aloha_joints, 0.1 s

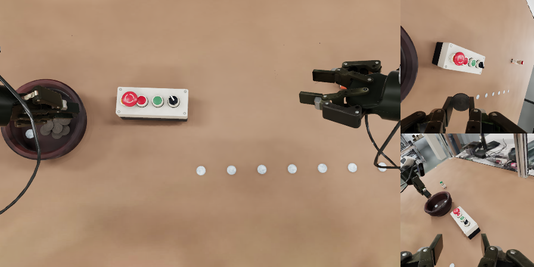R joints 22 -24 -15 -148 69 132 -85, 458 -313 335, 28 80 -53, 78 -51 -35, 58. L joints -17 -1 -18 -139 -80 146 17, 436 144 209, 11 -73 -68, 25 -64 73, 27. Camera 267 -113 892, 18 -2 -98, 2 -100 2
[-0.303, -0.009, -0.308, -2.425, -1.391, 2.554, 0.292, 0.30, 0.378, -0.414, -0.256, -2.591, 1.210, 2.297, -1.477, 0.66]

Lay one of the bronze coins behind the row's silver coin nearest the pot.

[-0.319, -0.010, -0.318, -2.417, -1.593, 2.481, 0.496, 0.00, 0.459, -0.351, -0.290, -2.613, 1.410, 2.262, -1.744, 0.66]
